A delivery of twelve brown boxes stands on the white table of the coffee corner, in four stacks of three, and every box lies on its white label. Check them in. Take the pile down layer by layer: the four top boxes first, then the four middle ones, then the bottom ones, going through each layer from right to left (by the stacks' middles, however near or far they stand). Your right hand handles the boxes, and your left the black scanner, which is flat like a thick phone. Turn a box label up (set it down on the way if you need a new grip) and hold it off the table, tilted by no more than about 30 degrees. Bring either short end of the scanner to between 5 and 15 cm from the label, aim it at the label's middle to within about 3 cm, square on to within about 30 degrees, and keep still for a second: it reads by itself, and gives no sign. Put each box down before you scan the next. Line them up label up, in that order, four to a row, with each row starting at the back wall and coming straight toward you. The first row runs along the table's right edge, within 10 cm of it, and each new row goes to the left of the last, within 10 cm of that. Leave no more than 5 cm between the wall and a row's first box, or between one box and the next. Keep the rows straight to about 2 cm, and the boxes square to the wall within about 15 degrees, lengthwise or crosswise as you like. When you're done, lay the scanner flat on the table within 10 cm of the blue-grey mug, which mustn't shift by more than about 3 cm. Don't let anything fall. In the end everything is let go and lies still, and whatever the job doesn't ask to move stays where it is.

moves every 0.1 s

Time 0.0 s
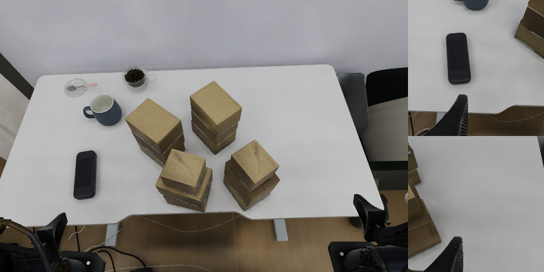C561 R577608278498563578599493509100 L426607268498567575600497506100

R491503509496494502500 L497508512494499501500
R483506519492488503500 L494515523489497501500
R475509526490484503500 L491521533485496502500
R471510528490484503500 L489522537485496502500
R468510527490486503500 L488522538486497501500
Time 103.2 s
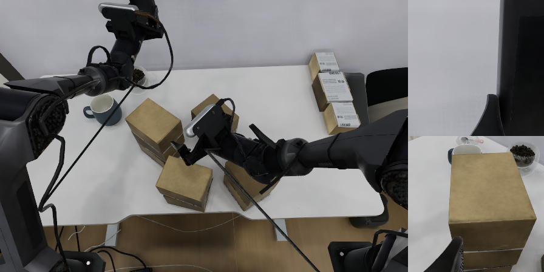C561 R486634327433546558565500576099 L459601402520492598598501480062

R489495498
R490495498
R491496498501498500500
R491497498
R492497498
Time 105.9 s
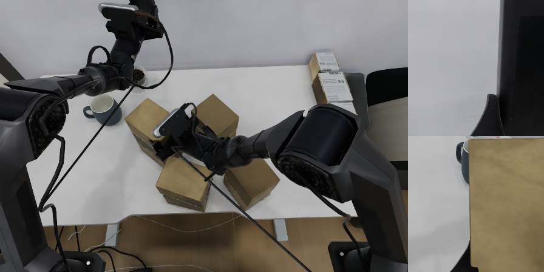C561 R466650337431546556563499578076 L459601402520492598598501480062

R506474501497501499490
R518469500491504496490
R528466500486506495490
R537472499484508493490
R541478497484508492490
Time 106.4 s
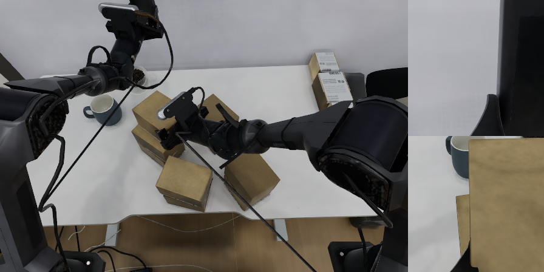C561 R475641337438559553568506573076 L459601402520492598598501480062

R543485493487507492490
R544488492489506492490
R544492492494504492490
R544494492497503492490
R544496493500501492490
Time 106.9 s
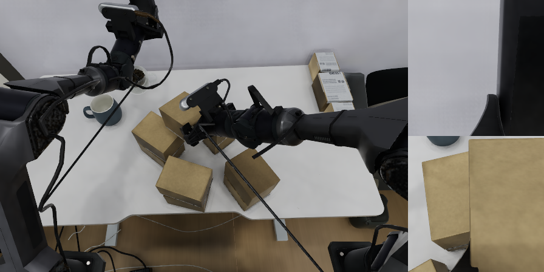C561 R493638335450571549574506567076 L459601402520492598598501480062

R544497494501500491490
R544495496502498489490
R544493497503497488490
R544490498503495486490
R544489498502494485490
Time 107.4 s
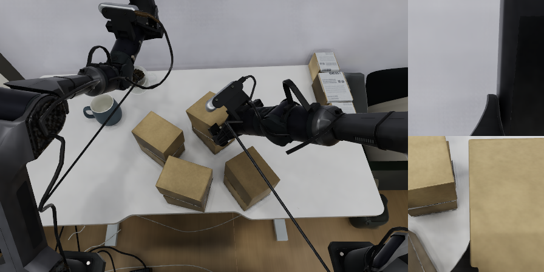C561 R511636335460577550572493569076 L459601402520492598598501480062

R544488498501493484490
R544488497499493484490
R544492497498493485490
R544496497498493486490
R542502500498492487490
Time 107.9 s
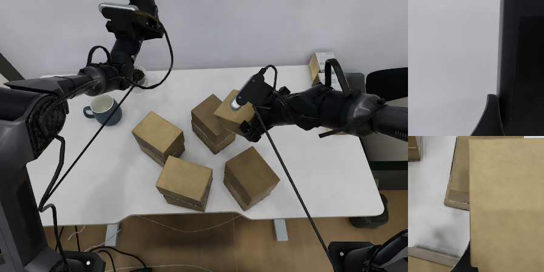C561 R529634336473584547562478576077 L459601402520492598598501480062

R541507501498492488490
R539514502497492489490
R537518502497493490490
R535524499495493489490
R534528496493493488490
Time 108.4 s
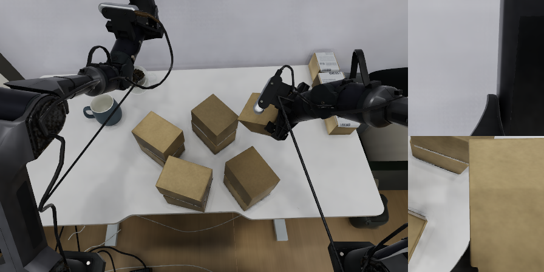C561 R545640339482589543550471582077 L459601402520492598598501480062

R533530493490493486490
R533531491488493483490
R532529491486494481490
R531525493486495480490
R530521495486496479490
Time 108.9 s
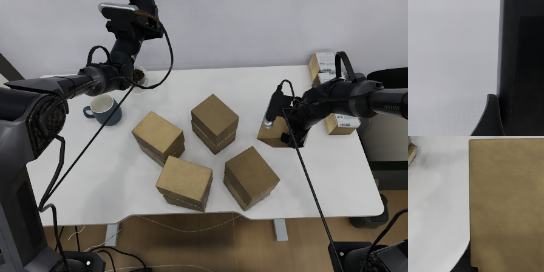C561 R558652337501596527535474590077 L459601402520492598598501480062

R530520495486496479490
R529518493485496479490
R528517492484496480490
R527515490483495481490
R526514489482495481490
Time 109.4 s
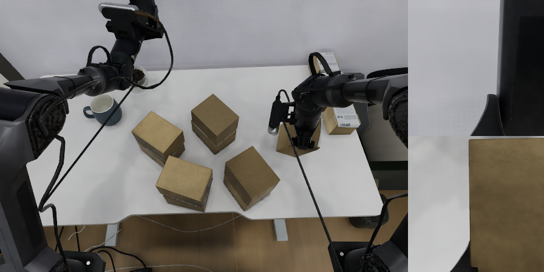C561 R569660336526596510524483596077 L459601402520492598598501480062

R525514488481494481490
R523512489482494483490
R518508490486495486490
R511507492490497491490
R506507494494498494490
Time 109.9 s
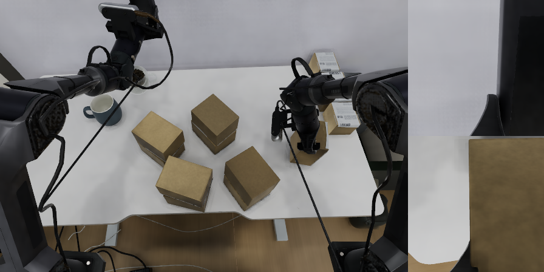C561 R576666335542591497516496599077 L459601402520492598598501480062

R504507494495499496490
R504507494496499496490
R503505495497499497490
R502504496498500498490
R501505497
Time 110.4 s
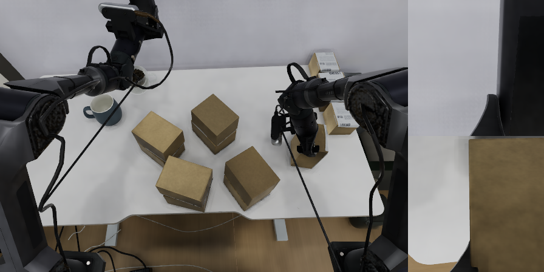C561 R577670334544590495515498599077 L459601402520492598598501480062

R501505497
R501503497
R501500497
R501498497
R501497497
R501497496
R502497496
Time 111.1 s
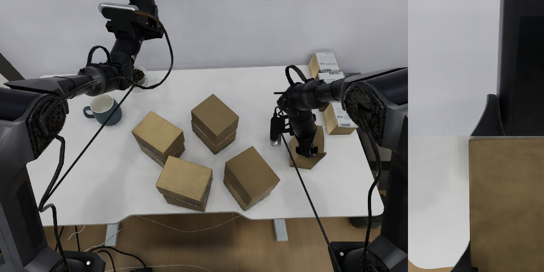C561 R577671334544590495515498599077 L459601402520492598598501480062

R501497496
R501498497
R501499498
hold
hold
hold
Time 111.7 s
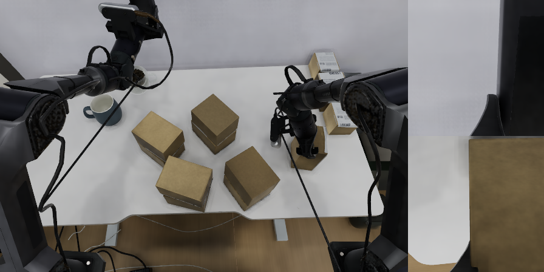C561 R577671333545589494515499599077 L459601402520492598598501480062

R500499500500500500524
R500499500500500500524
R500499500500500500516
hold
hold
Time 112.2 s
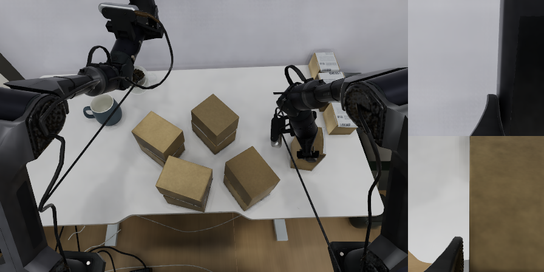C561 R577671333545589494515499599099 L459601402520492598598501480062

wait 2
R497486501
R495472501
R494461501
R492457499
R495468496499508502500
